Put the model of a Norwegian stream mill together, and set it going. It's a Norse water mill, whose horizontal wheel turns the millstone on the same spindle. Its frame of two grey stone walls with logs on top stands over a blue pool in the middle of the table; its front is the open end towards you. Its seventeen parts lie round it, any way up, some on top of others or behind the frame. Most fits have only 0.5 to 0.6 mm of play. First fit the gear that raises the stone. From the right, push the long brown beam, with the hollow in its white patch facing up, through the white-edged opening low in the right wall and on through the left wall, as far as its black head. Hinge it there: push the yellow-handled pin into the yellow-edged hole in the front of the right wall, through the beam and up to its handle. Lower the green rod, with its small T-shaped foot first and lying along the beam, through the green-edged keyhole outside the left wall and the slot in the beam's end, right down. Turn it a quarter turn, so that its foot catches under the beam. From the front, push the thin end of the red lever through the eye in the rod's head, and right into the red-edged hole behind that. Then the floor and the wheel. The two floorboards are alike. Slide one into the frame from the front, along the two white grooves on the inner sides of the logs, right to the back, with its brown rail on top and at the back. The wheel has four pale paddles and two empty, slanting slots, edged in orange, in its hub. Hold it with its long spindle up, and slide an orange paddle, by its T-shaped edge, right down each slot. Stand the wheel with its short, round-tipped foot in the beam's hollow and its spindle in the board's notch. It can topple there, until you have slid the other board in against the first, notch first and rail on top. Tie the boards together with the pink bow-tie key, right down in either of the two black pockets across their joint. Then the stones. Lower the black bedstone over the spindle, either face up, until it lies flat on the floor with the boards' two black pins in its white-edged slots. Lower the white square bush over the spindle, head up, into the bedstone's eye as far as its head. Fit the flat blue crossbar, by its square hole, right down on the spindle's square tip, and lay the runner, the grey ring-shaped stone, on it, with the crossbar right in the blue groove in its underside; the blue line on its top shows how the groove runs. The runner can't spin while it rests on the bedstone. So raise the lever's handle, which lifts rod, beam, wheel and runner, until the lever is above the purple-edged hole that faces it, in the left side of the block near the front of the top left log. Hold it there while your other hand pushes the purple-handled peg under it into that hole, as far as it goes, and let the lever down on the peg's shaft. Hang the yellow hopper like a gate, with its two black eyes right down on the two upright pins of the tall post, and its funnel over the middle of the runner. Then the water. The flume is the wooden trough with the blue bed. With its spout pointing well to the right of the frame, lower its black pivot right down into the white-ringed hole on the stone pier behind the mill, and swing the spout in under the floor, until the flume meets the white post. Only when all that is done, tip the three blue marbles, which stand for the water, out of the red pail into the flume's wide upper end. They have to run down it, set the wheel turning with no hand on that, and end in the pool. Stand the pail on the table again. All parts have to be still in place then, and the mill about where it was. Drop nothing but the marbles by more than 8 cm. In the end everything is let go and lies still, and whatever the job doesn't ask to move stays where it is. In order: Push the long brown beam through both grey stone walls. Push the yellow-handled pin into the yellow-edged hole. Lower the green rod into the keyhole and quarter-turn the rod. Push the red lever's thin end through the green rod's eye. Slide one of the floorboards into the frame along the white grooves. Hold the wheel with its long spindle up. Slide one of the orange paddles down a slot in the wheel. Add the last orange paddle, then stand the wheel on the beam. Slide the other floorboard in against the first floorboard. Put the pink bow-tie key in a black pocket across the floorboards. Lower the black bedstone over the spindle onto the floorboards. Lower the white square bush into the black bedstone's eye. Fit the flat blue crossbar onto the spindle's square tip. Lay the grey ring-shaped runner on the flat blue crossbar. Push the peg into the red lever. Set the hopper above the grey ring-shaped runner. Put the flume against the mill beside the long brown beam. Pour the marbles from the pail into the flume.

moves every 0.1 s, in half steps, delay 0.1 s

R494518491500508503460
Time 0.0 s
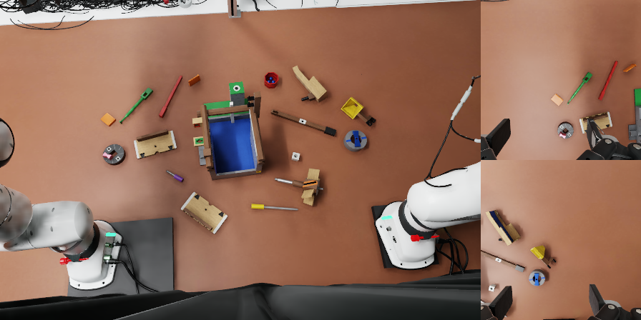C569 R630671435500600495600500506089e635624322 L364671426501600506600499504089e371625304

R488534482503518507460
R480558469505530511460
R476574454507538515468
R481560455506532512478
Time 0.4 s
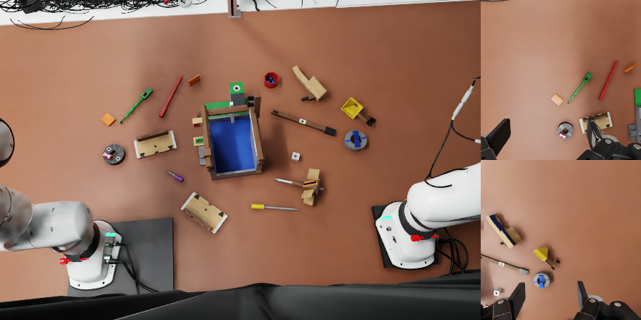C569 R629677434498600495600502498059e635624320 L364671426501600506600499504089e371625304

R482562446506534512489
R480566442507538515500
R483558448507534515500
R482564443507536515500
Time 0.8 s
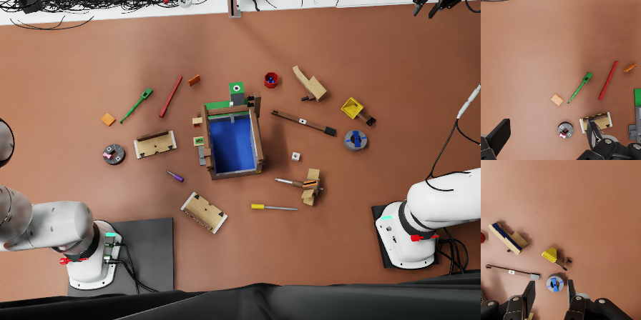C569 R626686429492600497598507481042e636622312 L364671426501600506600499504089e371625304

R480570442506540516500
R483560448505534513500
R482564446504536515500
R479568446505540518500
